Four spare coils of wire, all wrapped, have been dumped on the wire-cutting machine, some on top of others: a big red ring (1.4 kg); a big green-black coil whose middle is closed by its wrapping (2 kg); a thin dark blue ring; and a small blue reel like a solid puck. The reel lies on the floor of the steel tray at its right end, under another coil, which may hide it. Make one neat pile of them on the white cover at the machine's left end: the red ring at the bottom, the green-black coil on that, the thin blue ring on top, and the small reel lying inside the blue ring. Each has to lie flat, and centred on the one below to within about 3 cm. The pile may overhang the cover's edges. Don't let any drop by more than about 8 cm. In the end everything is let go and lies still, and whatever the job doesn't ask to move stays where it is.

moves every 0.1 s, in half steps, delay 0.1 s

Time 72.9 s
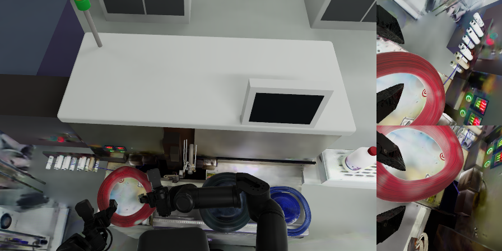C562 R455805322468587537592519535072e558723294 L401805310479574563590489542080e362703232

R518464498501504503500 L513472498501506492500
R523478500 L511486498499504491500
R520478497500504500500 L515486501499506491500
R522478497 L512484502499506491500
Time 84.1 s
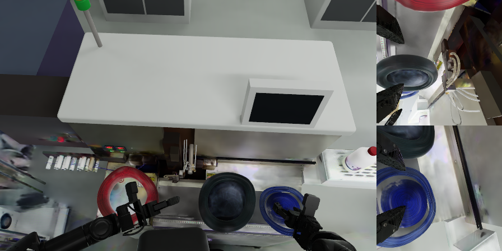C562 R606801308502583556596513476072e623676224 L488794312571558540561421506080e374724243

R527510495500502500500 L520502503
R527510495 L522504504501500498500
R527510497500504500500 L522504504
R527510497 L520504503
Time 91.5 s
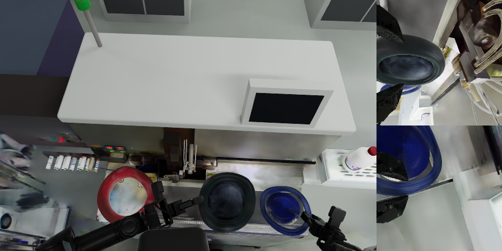C562 R641826302507582556594514467032e622691240 L513800313573556539558419506080e392740249

hold
hold
hold
R499492502
R499482502
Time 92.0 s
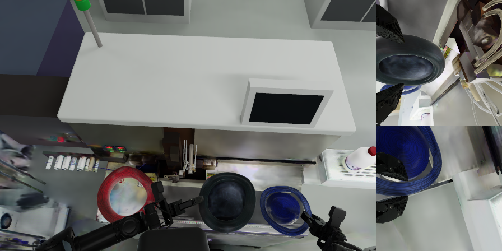C562 R640826302507582556594514468032e622691239 L513800313573556539558419506080e392740249

R501452503
R503428503
R508446507
R509474512
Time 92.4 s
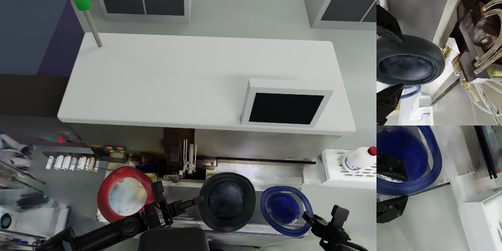C562 R640816302507583556594514468032e623685233 L513800313573556539558419506080e392740249

R501496504
hold
R501498504
hold
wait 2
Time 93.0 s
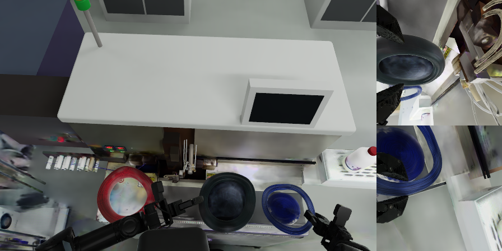C562 R640816302507582556594514468032e623683232 L513800313573556539558419506080e392740249

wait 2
R488458509504492501490
R478414515509484503490
R479426518509490503490
R483464511
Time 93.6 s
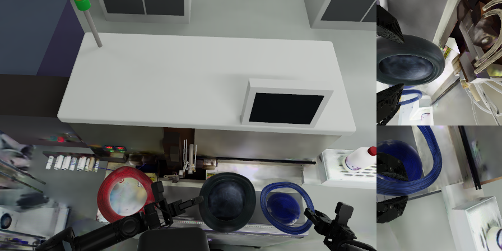C562 R637807304502580559595516475032e623679227 L513800313573556539558419506080e392740249

R471488505502496501490
R471486505
R475486504502496501490
R473486505
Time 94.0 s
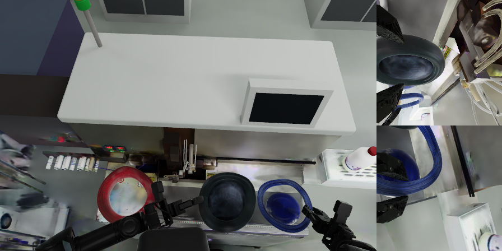C562 R632803306500579561596517477032e623676223 L513800313573556539558419506080e392740249

R475488506502496501490
R473494505
R473498505
R469500504
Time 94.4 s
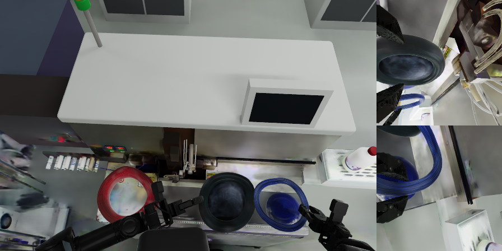C562 R627801307499579562596517479032e622675223 L513800313573556539558419506080e392740249

R466502505
R466502505
R464504504501498503490
R465504503
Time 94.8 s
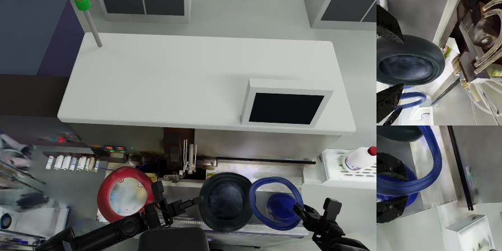C562 R621800309499578562596518479032e623676223 L513800313573556539558419506080e392740249

R473504499
R470504500500496500490
R470504502
R465506503
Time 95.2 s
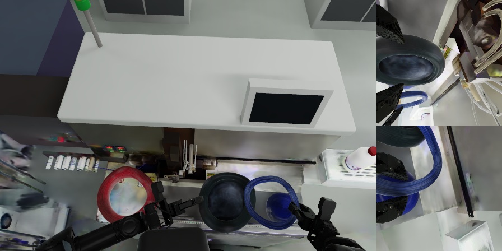C562 R617801309498578563596518480032e623676223 L513800313573556539558419506080e392740249

R464504500
R464504500
R464504500
R465504503
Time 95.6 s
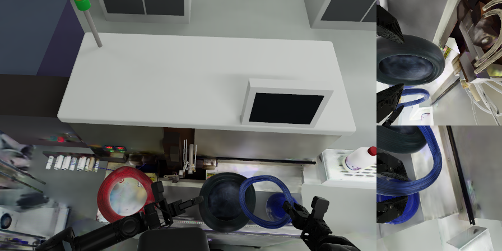C562 R611801310498578563596518480032e623677225 L513800313573556539558419506080e392740249

R470504500
R470504500501496503490
R470504500
R466506501
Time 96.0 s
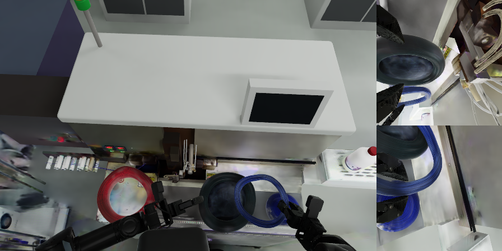C562 R606801311497577563597518481032e623678226 L513800313573556539558419506080e392740249

R463506502
R461504501
R462504499
R464504500
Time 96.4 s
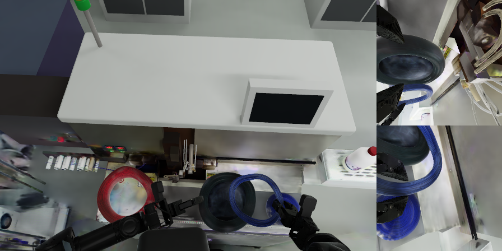C562 R600801312497577563597519482032e623680228 L513800313573556539558419506080e392740249

R470504500500496500490
R470504500
R470504500
R464504500
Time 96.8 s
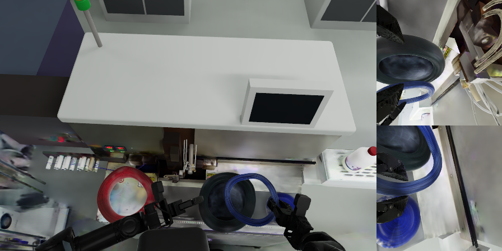C562 R595801313497577564597518483032e623681230 L513800313573556539558419506080e392740249

R463504502
R461504501
R461504501501496503490
R462504499
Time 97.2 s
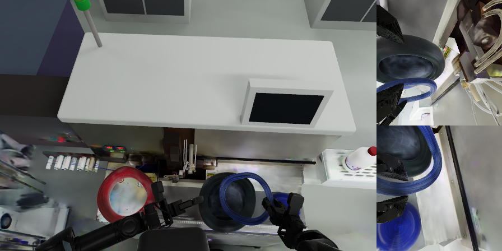C562 R589801314497577564597518483032e623683232 L513800313573556539558419506080e392740249

R473506497
R471506498
R468506499
R462508499
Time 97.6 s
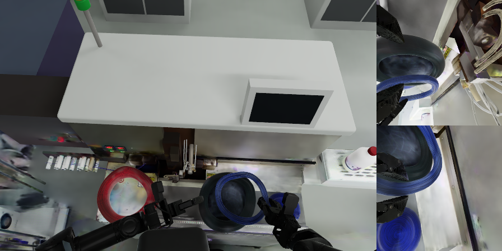C562 R584802315496576564597519484032e623685235 L513800313573556539558419506080e392740249

R466508499
R469508498
R473508499
R473508499
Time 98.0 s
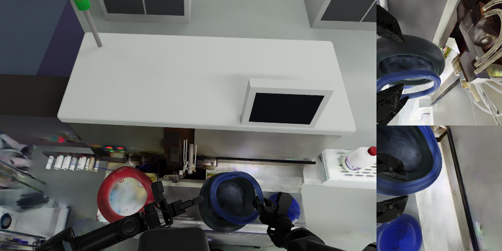C562 R579803316496577564597519484032e623687238 L513800313573556539558419506080e392740249

R475506498500496500490
R478504496
R484508497
R486510497
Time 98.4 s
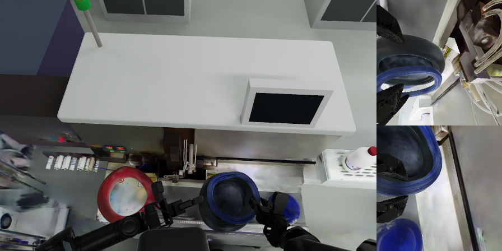C562 R576804316495576564597519485032e622689240 L513800313573556539558419506080e392740249

R487512495
R489510494
R489510494
R491510495
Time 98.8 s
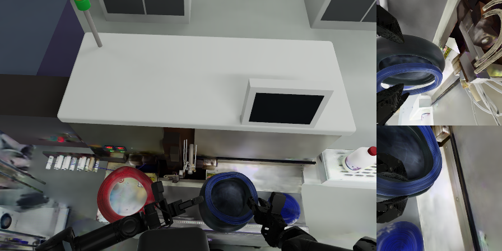C562 R574805316495576564597519485032e622691242 L513800313573556539558419506080e392740249

R489510496
R489510496
R489510496
R489510494
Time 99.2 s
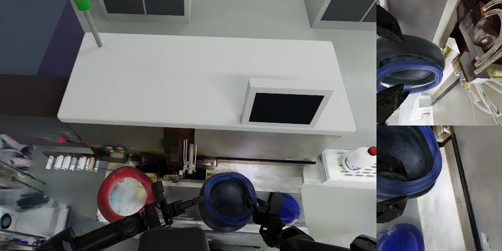C562 R573807316495576564597519485032e621692243 L513800313573556539558419506080e392740249

R491510495
R491510495
R491508497
R489508496
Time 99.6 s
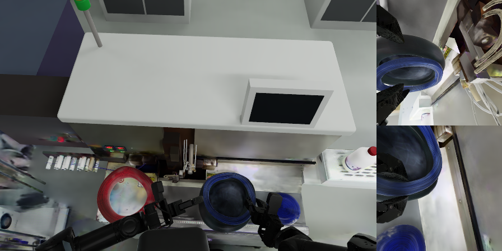C562 R572808316495576564597519485032e621693245 L513800313573556539558419506080e392740249

R493506495
R496504494
R498502495
R497502497
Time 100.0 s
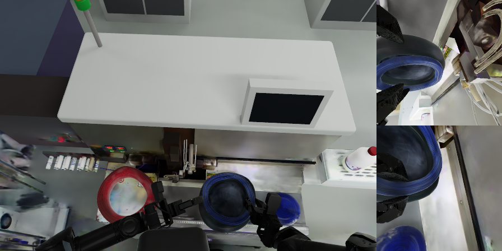C562 R571809316495576564597519485032e621694245 L513800313573556539558419506080e392740249

R497502497
R497502497
R497502497
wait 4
R500500500501500503540 L503506503500500500514
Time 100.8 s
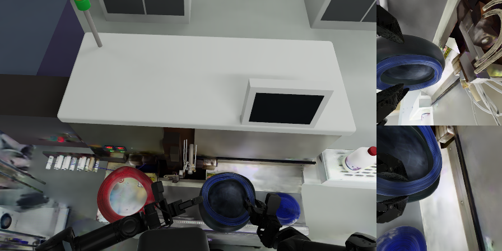C562 R571809316495577564597519485032e621694245 L513800313573556539558419506080e392740249

R500500500499500502540 L504510506500500500514
R503498497498500499540 L506512506500500500512
R504494499501500498540 L508514507500500500506
R502494501497498516530 L510514508
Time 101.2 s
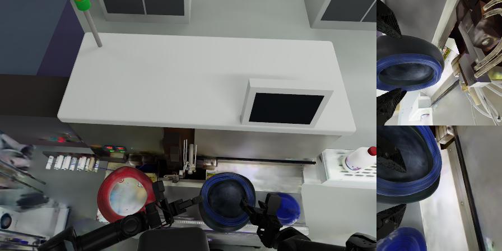C562 R570808316494576565597520486075e621693244 L514802315573556539558419506095e393741250

R503496499493494532520 L508514507
R518492504494494534509 L508512507
R520492505493496532500 L506512506501500503500
R517496506496498518500 L505508504
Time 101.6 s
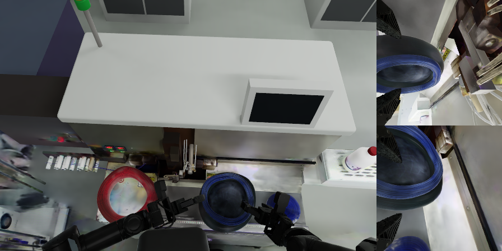C562 R569808315471576559590542489095e622689240 L516804316573556539559419505095e396742251

R514500509498498516500 L505508504
R505504504496496524500 L504508506
R511506506495496521500 L504508506
R508506507495496520500 L504508506
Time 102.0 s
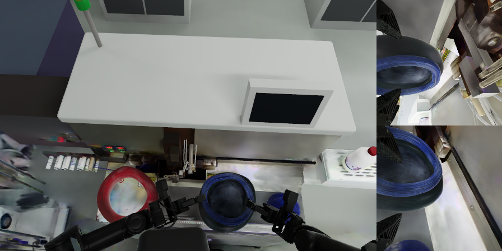C562 R571808315461573556584553490095e622688240 L517806317573556539559420505095e397743252

R504506508497496520500 L505508504
R506506506495496520500 L505506504
R505506504497496516500 L504506501
R506504508497498516500 L503506503
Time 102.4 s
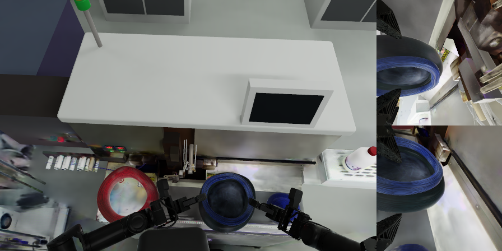C562 R571809316449568553576564491095e622690242 L518807318573556539559420505095e398744252

R501506504495496520500 L503506503
R504506506497496520500 L505506504
R504506506497498516500 L506506502
R504510501494498517500 L506506502
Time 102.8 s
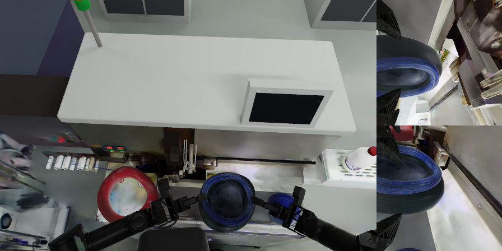C562 R571810317439561550567574492095e621693246 L518808319573556539559420505095e399744253

R502508501495496520500 L503508503
R506512502495496520500 L503508503
R504512499494496517500 L503506503
R503510499497498508500 L504502501
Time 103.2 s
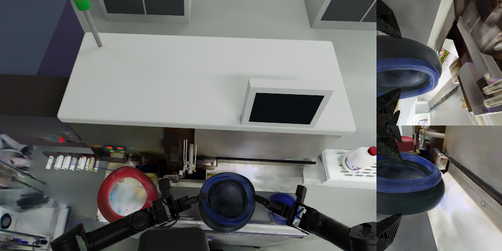C562 R572810318429554546557582491095e619697251 L519810320573556539559420505095e401744253

R501504498
R499502496
hold
hold
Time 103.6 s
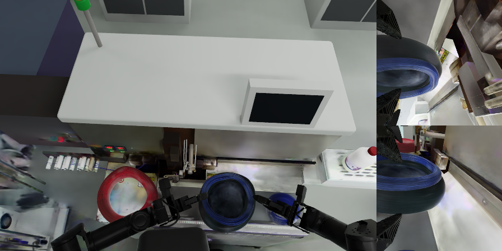C562 R572811318428553545555583491095e618699253 L519810320573556539559420505095e401745254

hold
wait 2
R492508499 L504512499
R485518499 L510522497502500501500
R480524495 L512526496
